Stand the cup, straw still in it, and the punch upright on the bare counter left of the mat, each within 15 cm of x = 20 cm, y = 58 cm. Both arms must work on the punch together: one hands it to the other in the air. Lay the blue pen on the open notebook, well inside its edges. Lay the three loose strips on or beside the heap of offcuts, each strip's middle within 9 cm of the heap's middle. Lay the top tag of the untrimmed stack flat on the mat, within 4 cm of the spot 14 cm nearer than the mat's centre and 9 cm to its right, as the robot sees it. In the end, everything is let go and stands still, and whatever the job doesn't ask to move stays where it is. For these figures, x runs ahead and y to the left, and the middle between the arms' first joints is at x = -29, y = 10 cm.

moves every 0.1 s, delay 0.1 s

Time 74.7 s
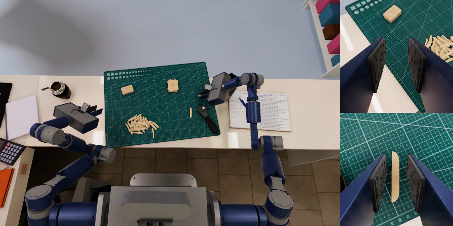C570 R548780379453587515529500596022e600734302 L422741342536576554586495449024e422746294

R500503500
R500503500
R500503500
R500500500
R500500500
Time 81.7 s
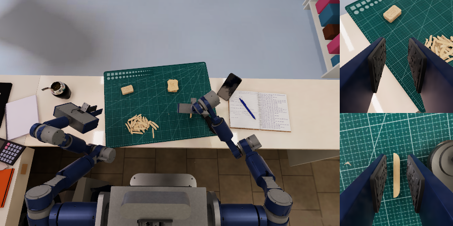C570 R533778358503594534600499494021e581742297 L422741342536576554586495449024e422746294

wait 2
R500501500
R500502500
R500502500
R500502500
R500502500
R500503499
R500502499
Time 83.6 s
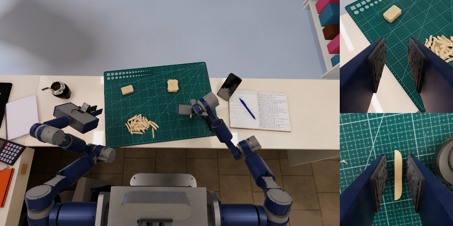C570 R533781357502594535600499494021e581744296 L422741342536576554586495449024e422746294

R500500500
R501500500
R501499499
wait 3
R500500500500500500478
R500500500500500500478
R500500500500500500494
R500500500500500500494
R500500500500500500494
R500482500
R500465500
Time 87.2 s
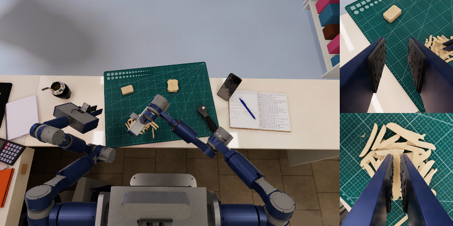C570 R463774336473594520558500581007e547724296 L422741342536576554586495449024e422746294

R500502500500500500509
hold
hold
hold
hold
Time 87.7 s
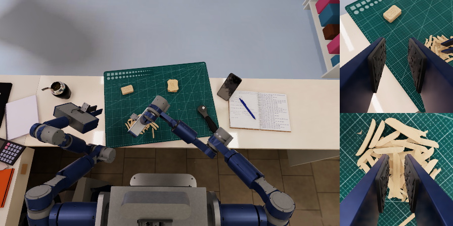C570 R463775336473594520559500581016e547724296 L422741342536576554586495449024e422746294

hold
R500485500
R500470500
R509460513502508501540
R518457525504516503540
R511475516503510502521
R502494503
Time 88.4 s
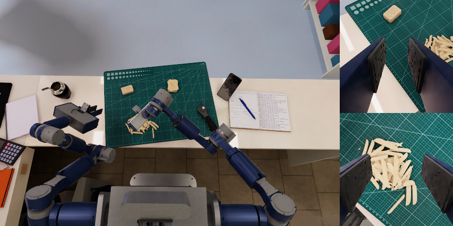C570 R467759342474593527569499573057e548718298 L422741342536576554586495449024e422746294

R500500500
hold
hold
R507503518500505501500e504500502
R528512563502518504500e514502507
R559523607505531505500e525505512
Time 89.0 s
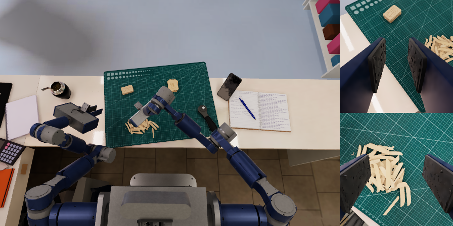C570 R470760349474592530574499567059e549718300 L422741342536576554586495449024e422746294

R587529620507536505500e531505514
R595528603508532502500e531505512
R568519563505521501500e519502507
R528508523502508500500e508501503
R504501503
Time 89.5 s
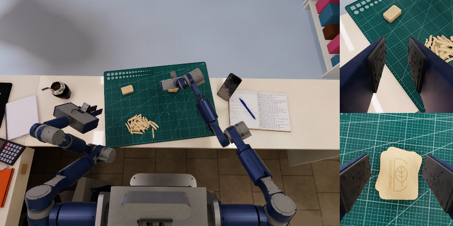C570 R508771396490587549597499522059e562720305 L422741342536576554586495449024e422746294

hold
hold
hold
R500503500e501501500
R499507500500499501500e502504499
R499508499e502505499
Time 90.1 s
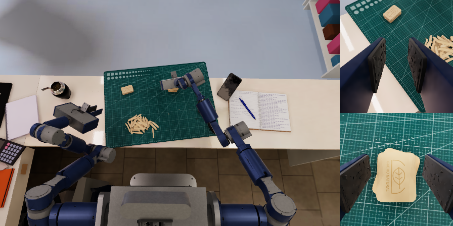C570 R508772396489586549597500522059e562720305 L422741342536576554586495449024e422746294

R500504499e501502500
hold
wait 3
R500501500
R500502500
R500503500
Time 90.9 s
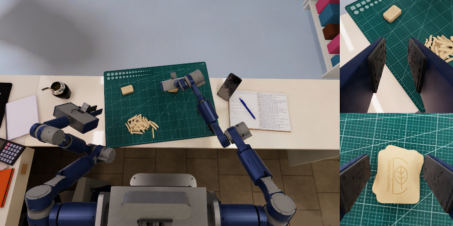C570 R508774396488586549597500523059e563721305 L422741342536576554586495449024e422746294

R500503500
hold
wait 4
R500501500
R500502500
hold
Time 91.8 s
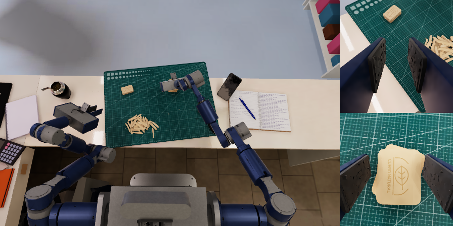C570 R508775396488586549597500523059e563722304 L422741342536576554586495449024e422746294

hold
hold
hold
R500500500500500500486
R500500500500500500486
R500500500500500500494
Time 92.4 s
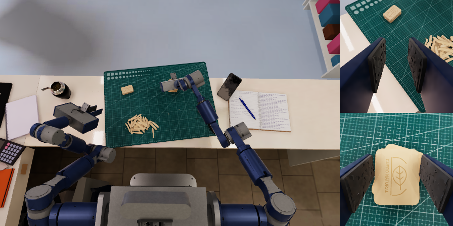C570 R508775396488586549597500523051e563721305 L422741342536576554586495449024e422746294

R500500500500500500495
R500500500500500500495
R500485500500500500505
R500470500
R499480501
R499494501
hold
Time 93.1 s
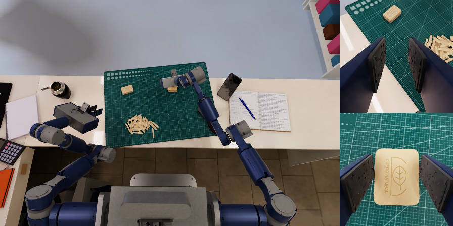C570 R508767396488586550597500523051e563718306 L422741342536576554586495449024e422746294

hold
hold
R501500499e501501500
R502500497e503504500
R501499494e506509499
R503500490501500501500e509514498
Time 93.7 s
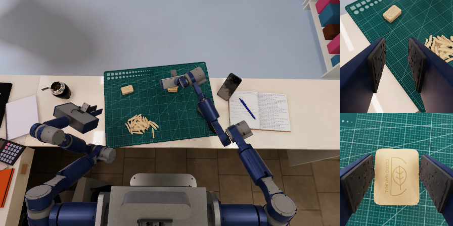C570 R508767395488586549597500523051e564720305 L422741342536576554586495449024e422746294

R503501485502499501500e513520496
R503502479e514521495
R503504473501498500500e515522494
R503505467501496500500e517524492
R503508461500496499500e518525490
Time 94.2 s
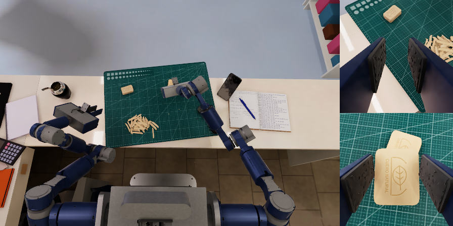C570 R509768384486585551597500526051e570730302 L422741342536576554586495449024e422746294

R503510456500496499500e517524489
R502511451500494499500e519524487
R504512449499494499500e518523486
R504509450499494500500e517521486
R505510451499494500500e516518487
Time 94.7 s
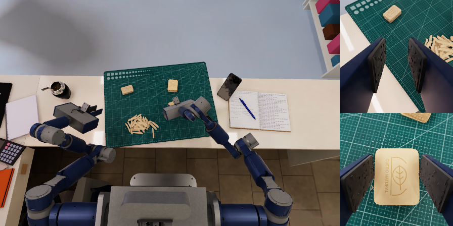C570 R510773359482585549594499535051e580743296 L422741342536576554586495449024e422746294

R505510456498495499500e514515488
R505507462498496499500e510512490
R505505472499497500500e509509492
R503504484e506505495
R502502494e502502498
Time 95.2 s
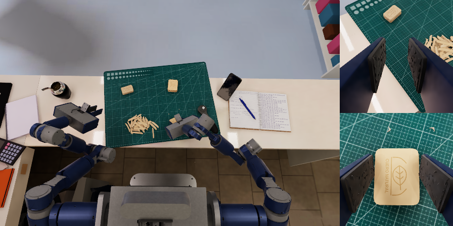C570 R512777340479586546591500542051e585749291 L422741342536576554586495449024e422746294

R501500498
hold
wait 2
R500506499
R500512500
R501508500500499500514
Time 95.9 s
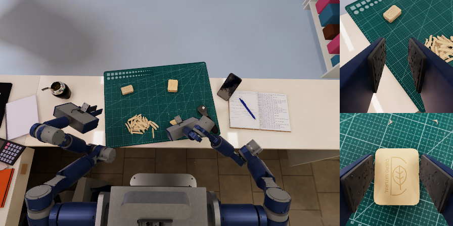C570 R512779339479586546591500542051e586750290 L422741342536576554586495449024e422746294

R501502500500499500514
R500500500500500500505
hold
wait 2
R500485499
R500470500
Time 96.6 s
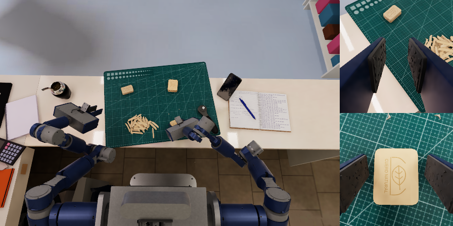C570 R513780338479587545590500543064e586750290 L422741342536576554586495449024e422746294

R506458508500508500500
R512451515500517500500
R514449517501519500500
R513449518501518500500
R507470511500510500500
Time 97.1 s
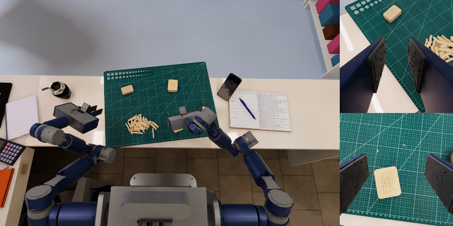C570 R518756344490587549598500521064e577739299 L422741342536576554586495449024e422746294

R501491503
hold
hold
hold
hold
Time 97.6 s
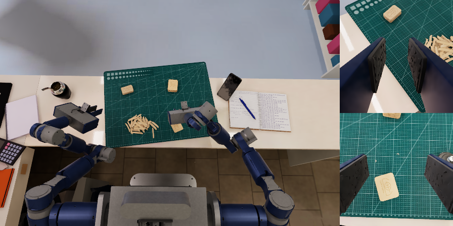C570 R518751346493586550599500515064e574734301 L422741342536576554586495449024e422746294

hold
hold
hold
hold
hold
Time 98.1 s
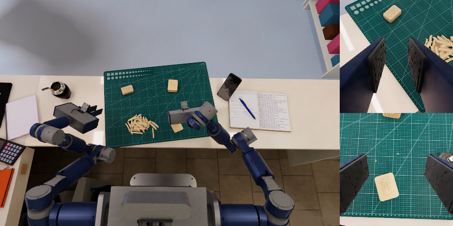C570 R519751346493586550599500515064e574734301 L422741342536576554586495449024e422746294

hold
hold
hold
hold
hold
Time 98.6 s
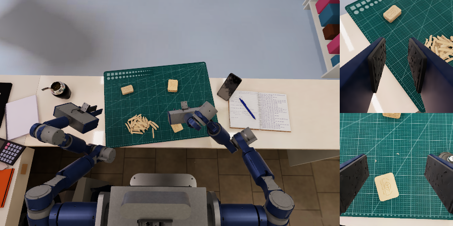C570 R519751346493586550599500515064e574734301 L422741342536576554586495449024e422746294

done
